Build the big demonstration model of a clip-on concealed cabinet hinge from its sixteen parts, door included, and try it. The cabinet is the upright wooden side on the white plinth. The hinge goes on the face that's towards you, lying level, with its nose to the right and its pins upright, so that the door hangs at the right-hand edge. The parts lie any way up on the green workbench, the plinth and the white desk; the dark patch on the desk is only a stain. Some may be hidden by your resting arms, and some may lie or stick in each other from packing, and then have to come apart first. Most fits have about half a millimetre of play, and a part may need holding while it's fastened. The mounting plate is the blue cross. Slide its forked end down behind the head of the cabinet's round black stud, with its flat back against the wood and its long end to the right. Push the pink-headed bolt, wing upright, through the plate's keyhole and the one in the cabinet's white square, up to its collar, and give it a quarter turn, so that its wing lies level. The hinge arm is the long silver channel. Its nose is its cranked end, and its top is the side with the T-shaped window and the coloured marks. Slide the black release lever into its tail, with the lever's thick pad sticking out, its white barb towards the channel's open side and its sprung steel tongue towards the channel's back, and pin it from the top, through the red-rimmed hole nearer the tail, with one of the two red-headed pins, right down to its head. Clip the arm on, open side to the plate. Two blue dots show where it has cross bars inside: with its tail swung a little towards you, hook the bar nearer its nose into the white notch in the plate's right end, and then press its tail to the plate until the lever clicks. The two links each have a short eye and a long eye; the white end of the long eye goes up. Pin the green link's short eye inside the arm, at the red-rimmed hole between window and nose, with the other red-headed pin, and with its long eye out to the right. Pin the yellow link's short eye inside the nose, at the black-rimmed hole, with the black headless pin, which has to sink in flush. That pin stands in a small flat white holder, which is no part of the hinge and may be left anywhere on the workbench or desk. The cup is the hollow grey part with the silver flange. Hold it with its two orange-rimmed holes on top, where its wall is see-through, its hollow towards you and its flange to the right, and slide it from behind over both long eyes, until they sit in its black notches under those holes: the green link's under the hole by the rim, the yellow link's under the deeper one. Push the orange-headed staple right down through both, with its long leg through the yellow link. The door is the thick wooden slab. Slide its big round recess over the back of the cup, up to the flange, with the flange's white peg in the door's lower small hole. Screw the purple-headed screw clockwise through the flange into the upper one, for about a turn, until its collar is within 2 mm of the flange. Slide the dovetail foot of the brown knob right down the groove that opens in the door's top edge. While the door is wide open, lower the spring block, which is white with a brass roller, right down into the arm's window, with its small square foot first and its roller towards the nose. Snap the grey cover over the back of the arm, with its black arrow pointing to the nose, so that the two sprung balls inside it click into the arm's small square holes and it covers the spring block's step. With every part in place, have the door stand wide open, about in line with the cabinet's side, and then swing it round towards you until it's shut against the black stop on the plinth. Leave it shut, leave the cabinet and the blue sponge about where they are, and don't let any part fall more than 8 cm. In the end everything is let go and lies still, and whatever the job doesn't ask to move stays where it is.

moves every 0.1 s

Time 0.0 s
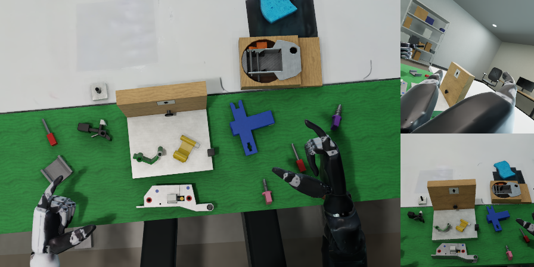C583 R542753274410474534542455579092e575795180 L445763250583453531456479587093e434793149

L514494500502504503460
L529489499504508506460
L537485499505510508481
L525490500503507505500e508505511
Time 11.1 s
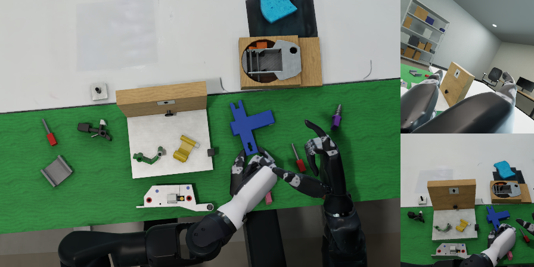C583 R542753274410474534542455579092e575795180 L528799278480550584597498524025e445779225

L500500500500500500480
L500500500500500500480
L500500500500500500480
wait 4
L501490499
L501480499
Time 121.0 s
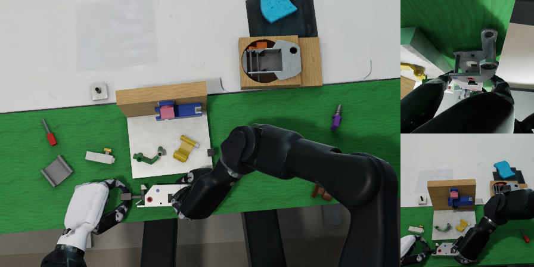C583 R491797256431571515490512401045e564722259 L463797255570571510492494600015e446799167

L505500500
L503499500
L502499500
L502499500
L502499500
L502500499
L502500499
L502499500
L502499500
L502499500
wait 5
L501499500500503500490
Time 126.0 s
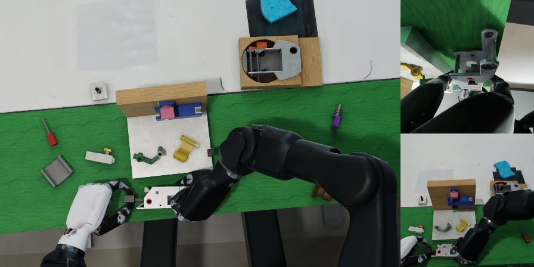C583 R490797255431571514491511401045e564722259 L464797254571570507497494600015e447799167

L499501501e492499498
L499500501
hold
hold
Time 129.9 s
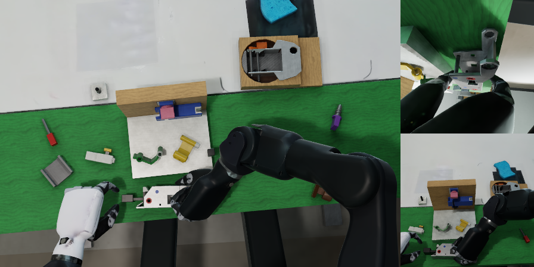C583 R490797256431571515491512401045e564722259 L458788254550585517496483598024e441798170

L486490509510500518500
L487490509510500518500
L487488510511500518500
L488488511511501517500
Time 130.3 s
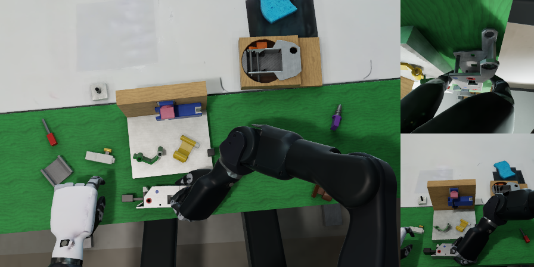C583 R490797256431571515491512401045e564722259 L451784258528591530500469595024e438797171

L488488512510502517500
L488489513510502517500
L489488514511503518496
L490490514510503517500
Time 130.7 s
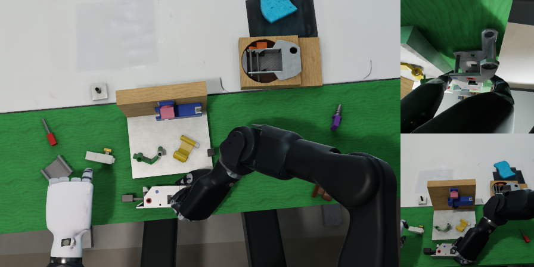C583 R490797256431571515491512401045e564722259 L446779263506590544511456589024e434796171

L491492514509504517500
L491493514509505517500
L492494515508506518500e472490501
L493496515508506518500e469488502
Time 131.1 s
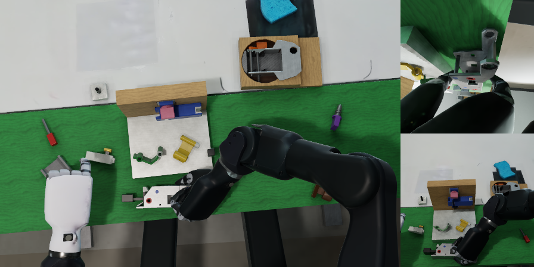C583 R490797256431571515491512401045e564722259 L443775269489583555528449582024e427794172

L494498515507507518500
L495500514506507518500
L495502514506508518500
L496504514505510518500e465481504
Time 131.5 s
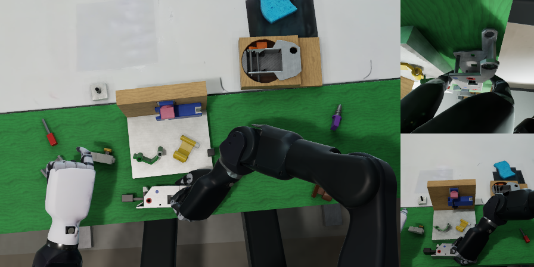C583 R490797256431571515491512401045e564722259 L441774274476572565547450572024e418790173

L495509513503510518500e461476505
L493510513503510519500
L492513511502511518500
L490516510501511517500
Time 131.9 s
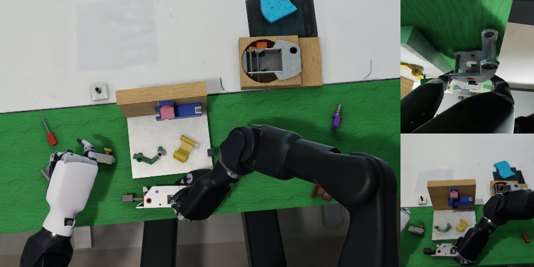C583 R490797256431571515491512401045e564722259 L439777279470562573568460562024e406782175

L486520509499511518500e467472507
L485522508498512518500e466468509
L480523506497512518500
L478522504496510515500
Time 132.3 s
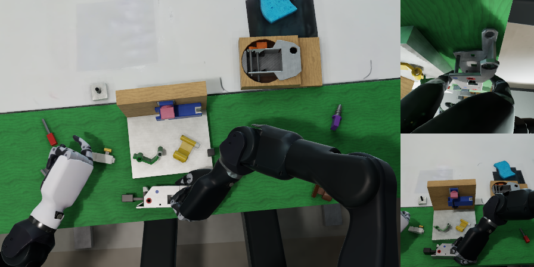C583 R490797256431571515491512401045e564722259 L434785281469556577584478550024e396772177

L482517502496507511500
L485514501496505508500e484480506
L488511500497505506500e485481506
L488510500497504505500
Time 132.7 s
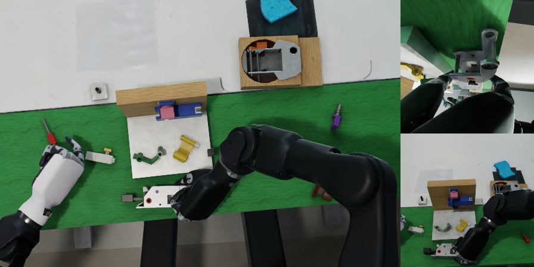C583 R490797256431571515491512401045e564722259 L429790282469556577589489544024e391766179

L490508500498503504500
L493507500498502503500
L494507499498502503500
L494507499498503503500e493488504
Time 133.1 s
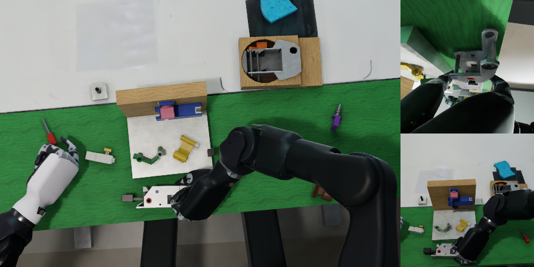C583 R490797256431571515491512401045e564722259 L426792282469556577591493542024e389763179

L494507499498503503500e492487505
L493506500498502503500
L496503500
L499502500
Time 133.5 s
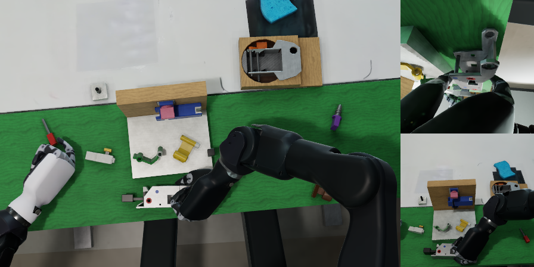C583 R490797256431571515491512401045e564722259 L424794282469556576592497540024e387760181

L501502499
L501502499
L501502499
L501502499
L501502499
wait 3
L499503501
L498505503
L498507504
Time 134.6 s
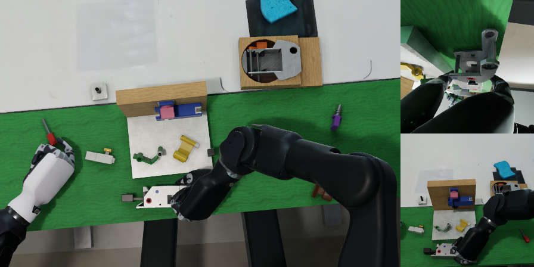C583 R490797256431571515491512401045e564722259 L423795282469557576592497540024e387760181

L499506504
L500503503
hold
hold
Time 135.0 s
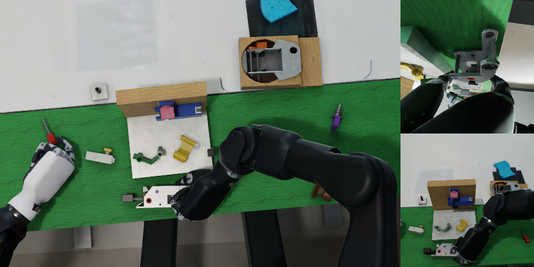C583 R490797256431571515491512401045e564722259 L423797283469557576592497540024e388761182

hold
L500503501
L499505503
L500506502
L500505502
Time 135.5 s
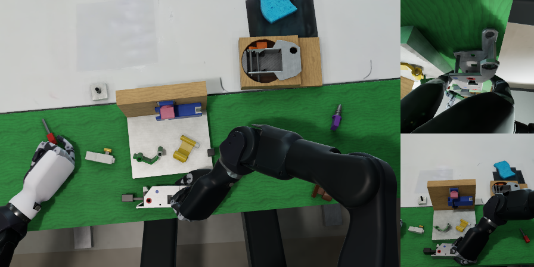C583 R490797256431571515491512401045e564722259 L423798283469557576592497540024e388762182

L500506503
L499505503
L499506503
L500506503
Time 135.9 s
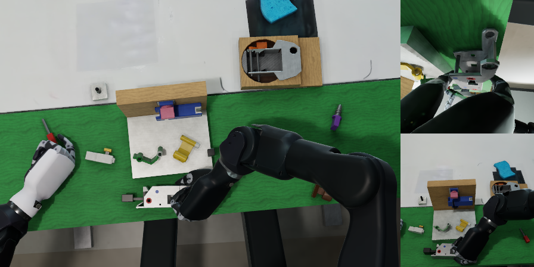C583 R490797256431571515491512401045e564722259 L422800285469557576592497540024e389763183

L500506502
L500503501
hold
hold
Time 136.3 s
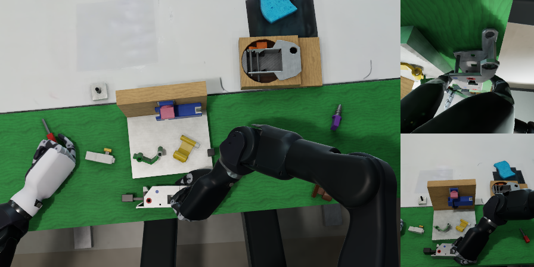C583 R490797256431571515491512401045e564722259 L422802285469557576592497540024e390764183

hold
L500500500500501500476
L500500500500500500476
L500500500500500500493
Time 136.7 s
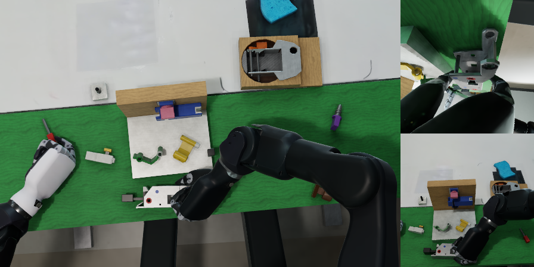C583 R490797256431571515491512401045e564722259 L423802285470557576592497539011e390763184

L500500500500500500493
L500500500500500500493
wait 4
L500491500
L500482500
L501476500
L499473501
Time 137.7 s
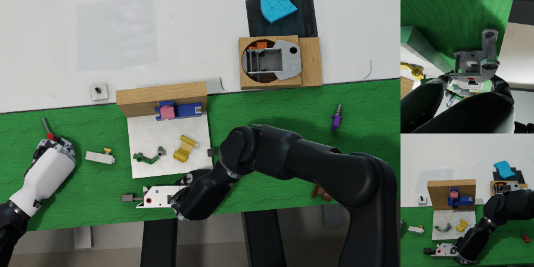C583 R490797256431571515491512401045e564722259 L423797285470558576592497539011e388761183

L499482501
L499491500
L499498500
hold
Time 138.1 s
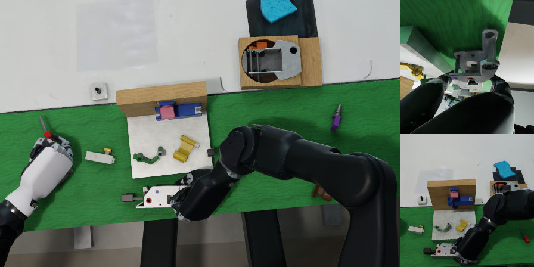C583 R490797256431571515491512401045e564722259 L423793285470557577592497539011e387760183

hold
L506491500500497495493
L512482500500493491493
L517477498500491487493
L520479494499491485493
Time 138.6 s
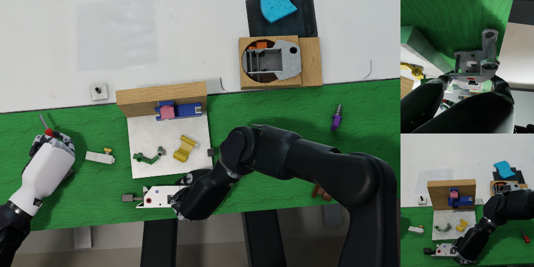C583 R490797256431571515491512401045e564722259 L426786285469561573586486548011e388761183

L519481490498490484493e503506494
L517482488497490484493e503506493
L516482484496491484493
L516483480495491484493
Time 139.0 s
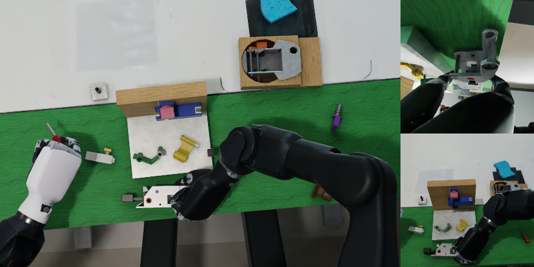C583 R490797256431571515491512401045e564722259 L432780281474571565573471562011e389763180

L516484475494492484493
L517486471493492484493
L517489467492494486493
L519491465491497486493
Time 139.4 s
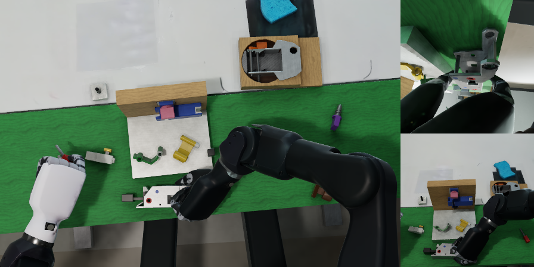C583 R490797256431571515491512401045e564722259 L438775270484582554560465572011e390766176

L515494473493498490493
L516496475493500492493
L520498472491502491493
L520498473491503492493e506508493
